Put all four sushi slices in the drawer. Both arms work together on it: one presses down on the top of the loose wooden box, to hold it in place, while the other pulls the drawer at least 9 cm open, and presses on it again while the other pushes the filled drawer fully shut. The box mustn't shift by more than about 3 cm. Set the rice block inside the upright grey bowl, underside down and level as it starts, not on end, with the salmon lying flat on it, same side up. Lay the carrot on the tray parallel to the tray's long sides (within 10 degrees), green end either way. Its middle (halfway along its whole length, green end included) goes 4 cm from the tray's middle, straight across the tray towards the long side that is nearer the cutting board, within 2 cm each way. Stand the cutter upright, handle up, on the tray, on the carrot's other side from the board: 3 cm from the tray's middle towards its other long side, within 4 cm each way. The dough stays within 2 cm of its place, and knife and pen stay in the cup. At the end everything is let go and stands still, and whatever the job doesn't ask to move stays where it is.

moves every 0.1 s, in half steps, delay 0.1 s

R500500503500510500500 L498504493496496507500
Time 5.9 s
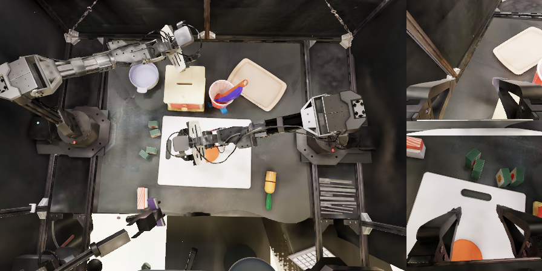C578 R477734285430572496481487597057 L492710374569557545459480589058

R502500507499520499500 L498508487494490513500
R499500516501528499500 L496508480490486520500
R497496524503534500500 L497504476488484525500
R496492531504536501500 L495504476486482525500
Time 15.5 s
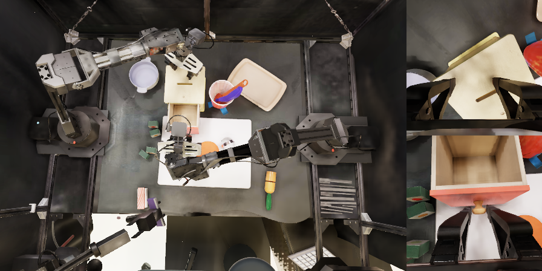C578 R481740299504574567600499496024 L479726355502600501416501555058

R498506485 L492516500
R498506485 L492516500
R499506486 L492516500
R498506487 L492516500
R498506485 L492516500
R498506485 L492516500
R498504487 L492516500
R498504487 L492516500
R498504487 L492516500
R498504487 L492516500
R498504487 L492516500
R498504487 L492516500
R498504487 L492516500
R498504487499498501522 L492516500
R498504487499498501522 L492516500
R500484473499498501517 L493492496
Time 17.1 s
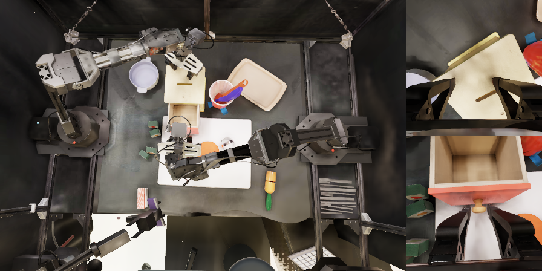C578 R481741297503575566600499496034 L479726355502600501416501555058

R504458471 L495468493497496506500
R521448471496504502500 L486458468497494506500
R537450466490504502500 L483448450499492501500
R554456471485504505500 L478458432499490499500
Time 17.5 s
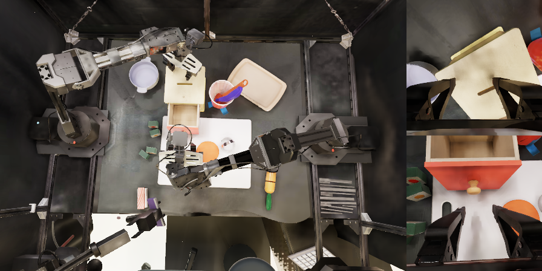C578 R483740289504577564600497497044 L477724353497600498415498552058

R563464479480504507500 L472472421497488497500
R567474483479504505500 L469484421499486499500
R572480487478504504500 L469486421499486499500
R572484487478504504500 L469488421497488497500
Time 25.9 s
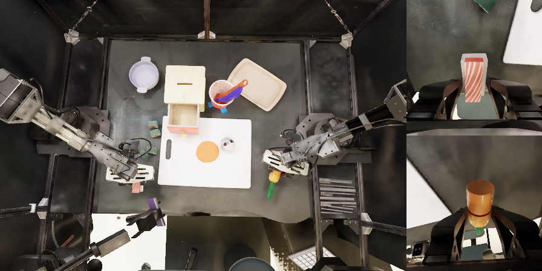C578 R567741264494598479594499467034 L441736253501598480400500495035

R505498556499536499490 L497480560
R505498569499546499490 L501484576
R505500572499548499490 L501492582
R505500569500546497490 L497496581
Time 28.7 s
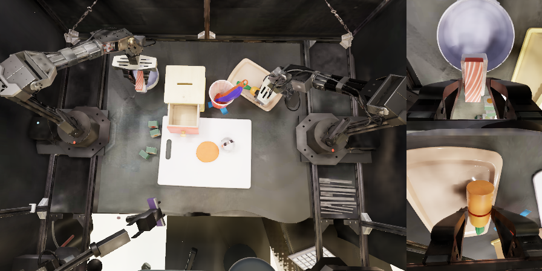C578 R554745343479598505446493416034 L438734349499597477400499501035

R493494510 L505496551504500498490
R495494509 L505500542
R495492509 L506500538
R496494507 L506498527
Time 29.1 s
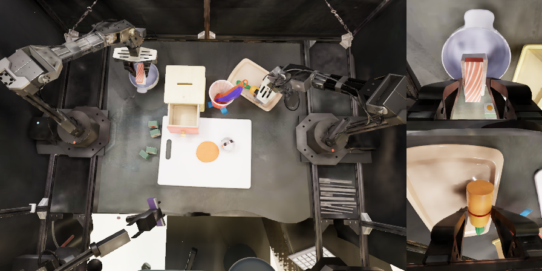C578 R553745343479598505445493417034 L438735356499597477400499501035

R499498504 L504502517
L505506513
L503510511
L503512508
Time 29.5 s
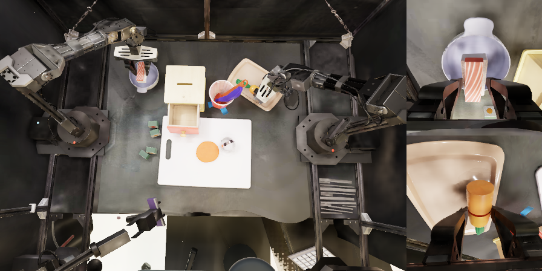C578 R553745344479598506444493417034 L438736358499597478400500501035

L500514506
L499512504
L500506503
L500502503
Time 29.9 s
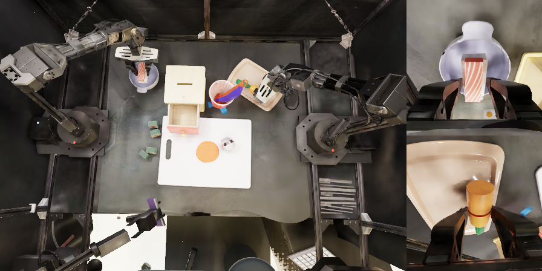C578 R553745344479598506444493417034 L438738359500598478400500501035

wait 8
R501506499 L500510503
R503514497 L496524504
R504520496 L494536503
R507526493 L492542500
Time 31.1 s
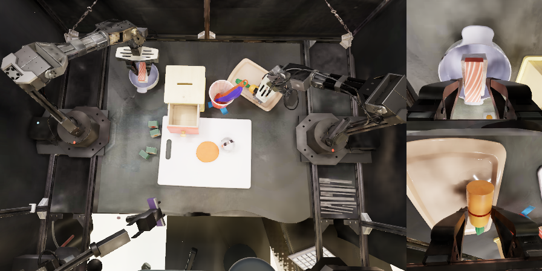C578 R553745344478597507444493418034 L438741360500598479400500501035

R508524491 L494540497
R507518493 L496538496
R505512491 L497528494
R507508493 L497520494
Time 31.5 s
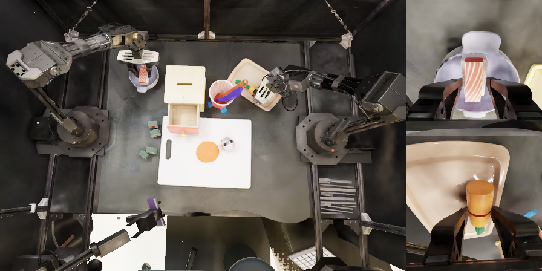C578 R553748344478597507443493418034 L437747360500598479400500501035

R507506493 L497512494
R505506491 L497508494
R505506491 L497508494
R505504494 L495508493
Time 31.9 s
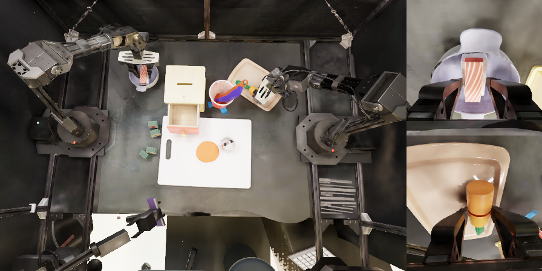C578 R553749344478597507443493418034 L438748360500598479400501501035

R504502496500498500515 L495508493499502501514
R503502497500500500515 L495506493499502501512
R501500499500500500513 L497506494499502501510
hold
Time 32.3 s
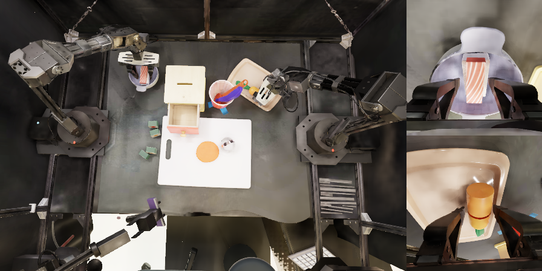C578 R554749343479598506444493418047 L437749360500598478400500501045

R494472503 L503474503
R492448506 L506448505
R489414498500496500500 L510422504
R487394488501494501500 L514406499506498497500
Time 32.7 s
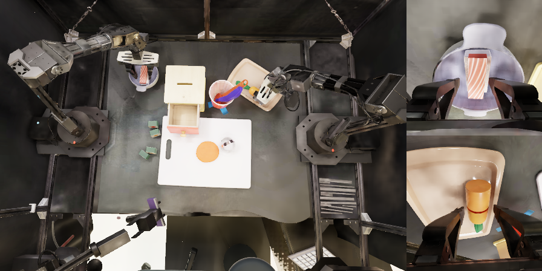C578 R554744343479598505444492417048 L437746359498597476400499502045

R487402469501486499500 L515424478507498495500
R486418453501478499500 L515446457510498492500
R487448464501482499500 L515468462508500494500
R484464458501478499500 L513484453508498494500
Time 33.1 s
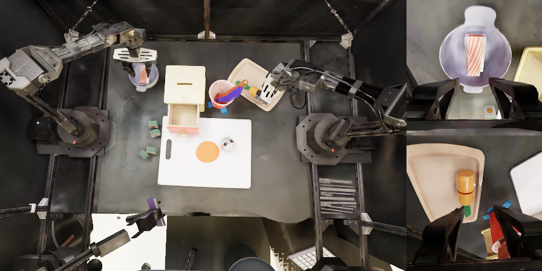C578 R553730337481598502451493413048 L438736355500598479400500501045

R482472448501472496500 L514490440508498494500
R476470432501464496489 L518490430511498491509
R473472429501462496489 L520492424511498491509
R468472431503462494493 L519492423511496491505
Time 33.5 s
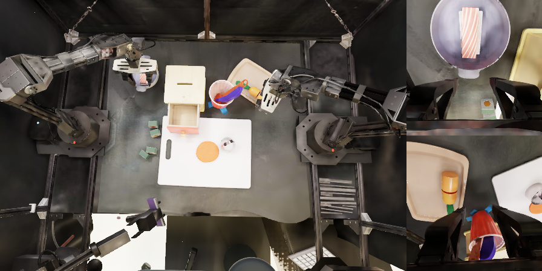C578 R551726327484599499466493406041 L440735345503599484400503499051

R464472432503462494500 L518494424510498492500
R461474432503460494500 L516494423511498494500
R460476434503460494500 L516496426511498494500
R457476437504460493500 L515496424511500494500
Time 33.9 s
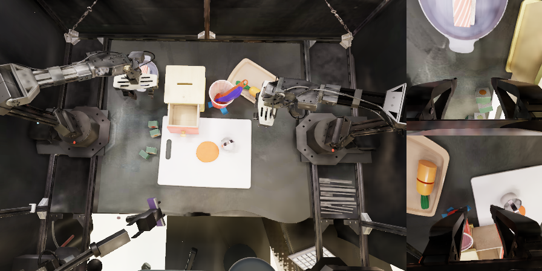C578 R546723314488599496489495401037 L442735331507599490400507496054

R453478438504462493500 L516496426510500492500
R446480440505462494500 L516500426510500492500
R445484442505462494500 L516504426510500492500
R445500445504462496500 L516520438510500495500
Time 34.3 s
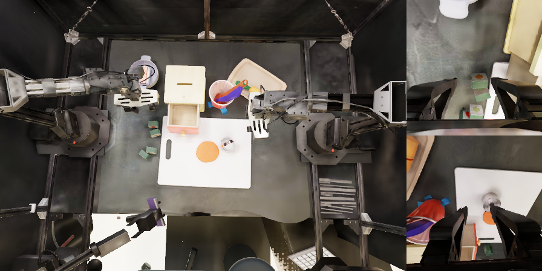C578 R539720303494600496511497401037 L445735318511599496401511495054

R445512450504464496500 L513532453508500494500
R460512469504476498500 L509526473506500497500
R463514475503482500500 L504514487
R465514479503484500500 L501508496
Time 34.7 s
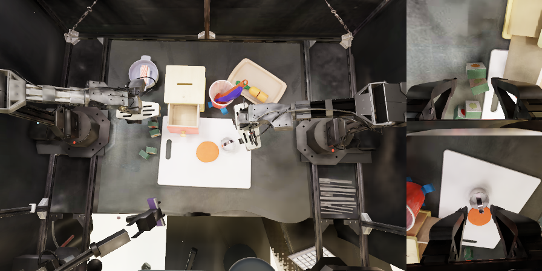C578 R532723295499600497529497404037 L447738311514599500401514495054

R465516479503484500500 L501504499
R468512479501484501500 L500504497
R480504487503490503500 L500504497
R481502491503492503500
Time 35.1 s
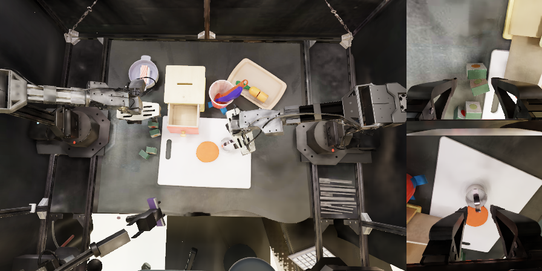C578 R528727292500600498537498407037 L447739311514599501401514494054

R480502492503492503500
R478504491501490501500
R480504490501490501500
R478502491501490501500
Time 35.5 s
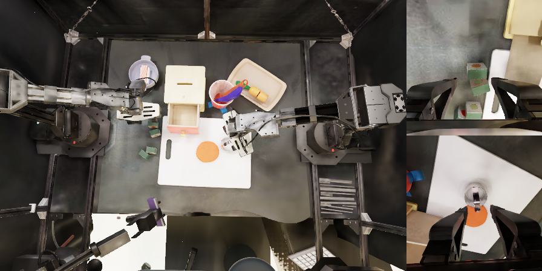C578 R526729291501600498541498409037 L447739311513599501401514495054

R478502491503490503500
R483500492502492504500
R486494495502496504500
R490492496
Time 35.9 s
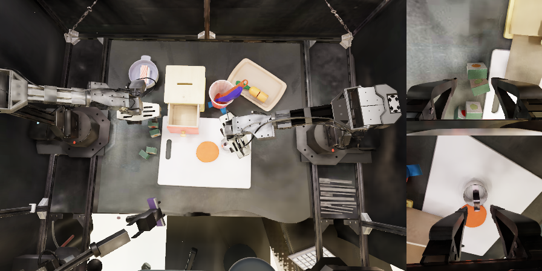C578 R525731290502600499544499410037 L447739311513599501401513495054

R491492498
R491490498
R491490498
R494492497
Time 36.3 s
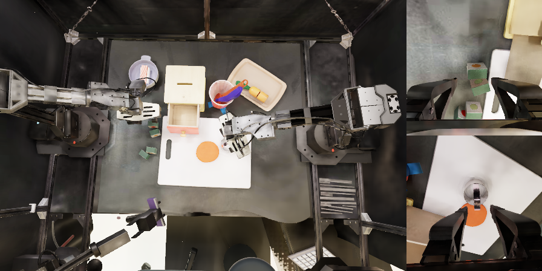C578 R524730290501600499545499411037 L447739311513599501401513495054

R496496499
R497496500
hold
hold
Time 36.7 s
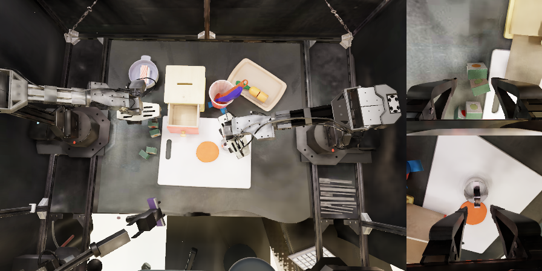C578 R524730290500600500545500411037 L447739311513599501401513495054

hold
R504514501 L503508500
R509526502500498500500 L503518497
R513536504 L504528496
R516542504500496497500 L504532496
R513538504 L503532497
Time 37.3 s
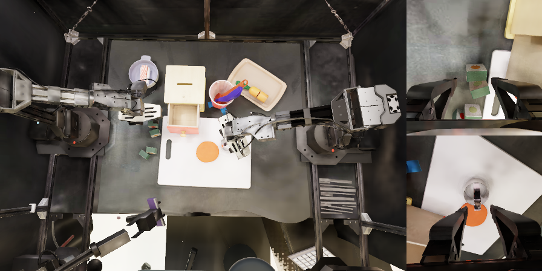C578 R524733290499600500546500411037 L448742310514599501401514494054

R510530504 L503528500
R510520504 L501522499
R510514504 L499516499
R509510502 L499508499
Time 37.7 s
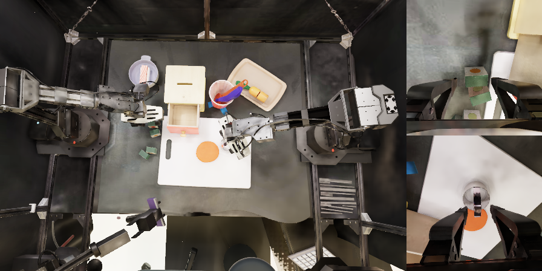C578 R524736290499600500547500412037 L449747310514599501401514494054

R509510502 L497504497
R506506503499500499464 L499502499500502500460
R503504503500502500464 L499502499500502500460
R501502501500502500479 L499500499500502500460
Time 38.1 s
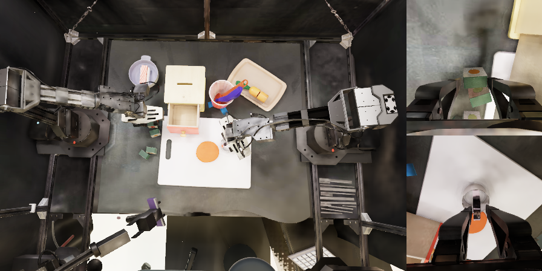C578 R525737290500600500547500412016 L449747310514599501401514494038

R500500503500502500491 L496500499500502500465
R500500503500502500491 L497500500500500500465
R500498503500502500491 L497500500500500500465
R502474504500500500491 L499476499
R503448508 L500452500
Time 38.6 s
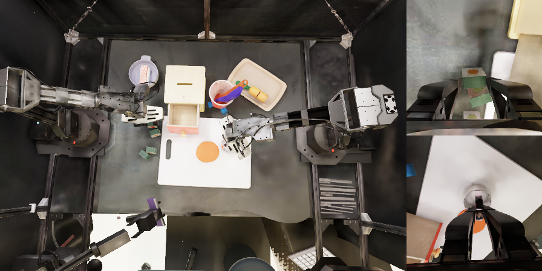C578 R526737290501600500547499412011 L448747310514599501401514495036

R518438516500494503491 L507426501
R528438523499488504491 L514410502503502494490
R534450525499488504491 L514416502503502494490
R538468527500488503491 L524416503505502491490
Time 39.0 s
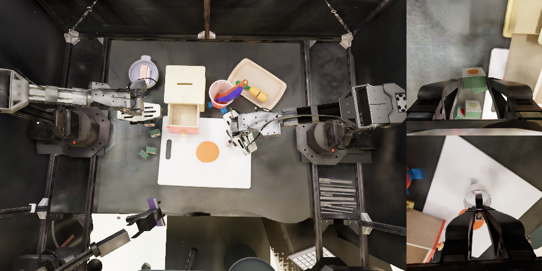C578 R530729293501600500551499414011 L448737310513599501401513495036

R544480526500486503491 L531416504508502491490
R545486528501486501491 L538412502508504488490
R547486535500484500491 L550414505509504487490
R550486540500482500491 L558416507511504485490
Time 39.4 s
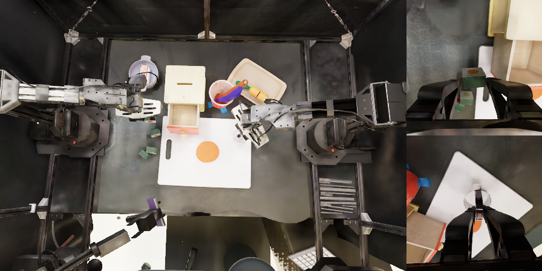C578 R537726298501600499557499418011 L452725311516599504401516498036

R540490534500486503491 L550436505511502488490
R541488538500484503491 L557454506511504488490
R546488545500480500491 L568464508512506487490
R551488560500478500491 L580472508512506484490
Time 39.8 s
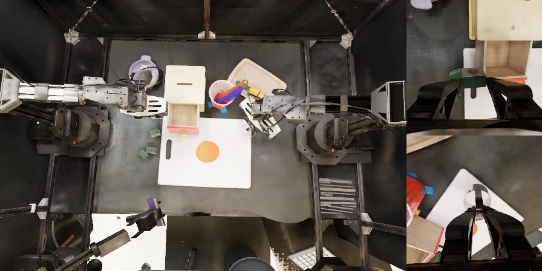C578 R545725305500600499566499425011 L460716311522597510402522502036

R550488564500478500491 L584480509513506482490
R546486566500478500491 L584498509512506484490
R540488566500476500491 L581510512512506484490
R530488571500476500491 L566528514509504487490
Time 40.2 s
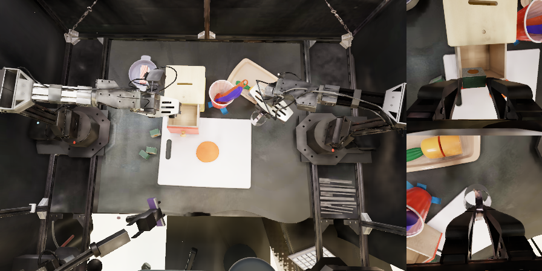C578 R554723317500600499577499436011 L472716313529595515404528509036

R526488575500476500491 L556538516507502490490
R519486580501478501491 L540550518504502493490
R511484583501478501491 L529558518503500494490
R505486586501478501491 L522564520
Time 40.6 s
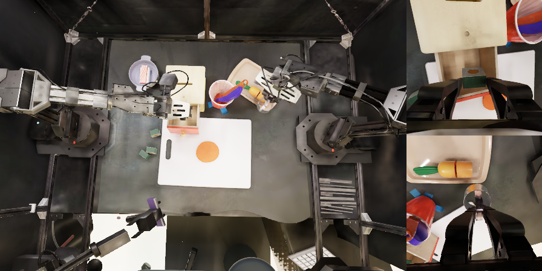C578 R559721330501600499586499448011 L481724314533593517406532513036

R501486588501478501491 L521566522
R496486588501478501491 L519556515
R491488587501478501491 L517546508
R487502586501480501491 L513524504
